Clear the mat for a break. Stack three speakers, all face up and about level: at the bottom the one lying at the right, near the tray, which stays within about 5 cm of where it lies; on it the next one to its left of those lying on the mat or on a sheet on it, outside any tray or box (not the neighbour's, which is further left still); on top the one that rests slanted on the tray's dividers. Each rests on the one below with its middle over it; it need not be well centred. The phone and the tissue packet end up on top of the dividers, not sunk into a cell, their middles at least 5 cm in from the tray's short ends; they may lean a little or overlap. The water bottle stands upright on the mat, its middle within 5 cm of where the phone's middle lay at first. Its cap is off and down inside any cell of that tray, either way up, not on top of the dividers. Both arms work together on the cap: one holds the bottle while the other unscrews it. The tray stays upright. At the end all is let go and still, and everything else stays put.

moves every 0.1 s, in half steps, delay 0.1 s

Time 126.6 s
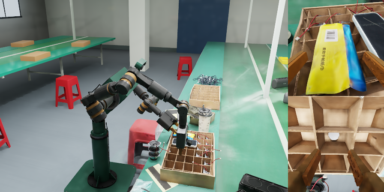C520 R547700559500600499475499403035e479590558 L554701624575557466458500409072e515683721

L494474501
L492474502
L492472502
L492472502
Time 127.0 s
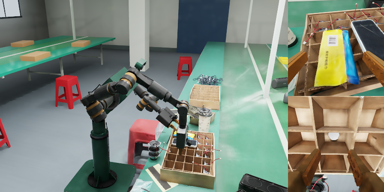C520 R547700559500600499475499403035e479590558 L553695625575557466459500409072e516681720

L492474502
L494480501
L498492500
hold
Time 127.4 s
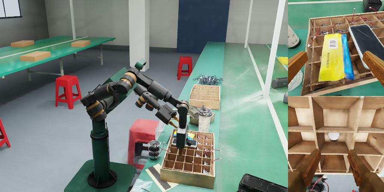C520 R547700559500600499475499403035e479590558 L552690625575557466458500409072e516679720

hold
hold
hold
hold
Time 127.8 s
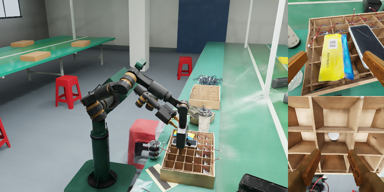C520 R547700559500600499475499403035e479590558 L552690625575557466458500409072e516678720

hold
hold
hold
hold
